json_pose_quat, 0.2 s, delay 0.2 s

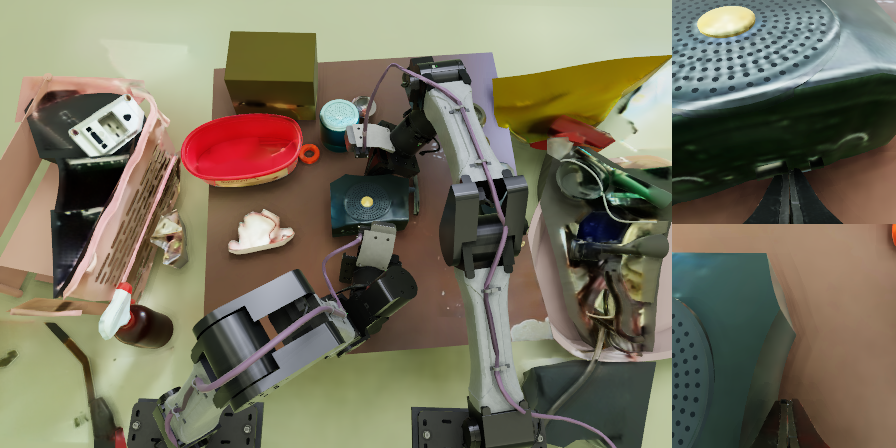R 447 -51 44, -26 54 -80, 97 18 -19, 0. L 329 -58 14, 88 -11 -45, -13 -99 -2, 0. Camera 51 3 855, 34 1 -94, 3 -100 0
{"right": {"position": [0.447, -0.051, 0.044], "rotation": [0.290, -0.631, -0.709, -0.121], "gripper": 0.000}, "left": {"position": [0.329, -0.058, 0.014], "rotation": [0.028, 0.850, -0.060, 0.522], "gripper": 0.000}}

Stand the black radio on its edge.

{"right": {"position": [0.428, -0.056, 0.051], "rotation": [0.327, -0.693, -0.638, -0.074]}, "left": {"position": [0.335, -0.059, 0.025], "rotation": [0.079, 0.837, -0.098, 0.532]}}
